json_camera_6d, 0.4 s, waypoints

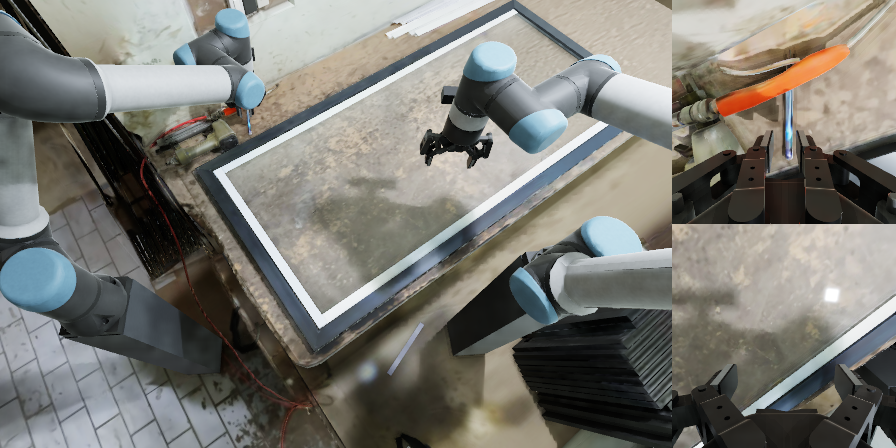R 260 -141 909, 1 44 90, 100 7 -5, 85. L -269 -336 1170, -10 46 88, 98 -12 17, 22. Camera 958, -1 -45 -90
{"right": {"position": [0.260, -0.141, 0.909], "rotation": [0.080, -0.893, 0.443, 0.997, 0.067, -0.045], "gripper": 0.085}, "left": {"position": [-0.269, -0.336, 1.170], "rotation": [-0.184, -0.879, 0.440, 0.978, -0.119, 0.170], "gripper": 0.022}}

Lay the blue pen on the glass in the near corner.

{"right": {"position": [0.260, -0.141, 0.909], "rotation": [0.079, -0.893, 0.443, 0.997, 0.066, -0.045], "gripper": 0.085}, "left": {"position": [-0.268, -0.325, 1.199], "rotation": [-0.181, -0.879, 0.440, 0.979, -0.117, 0.169], "gripper": 0.022}}
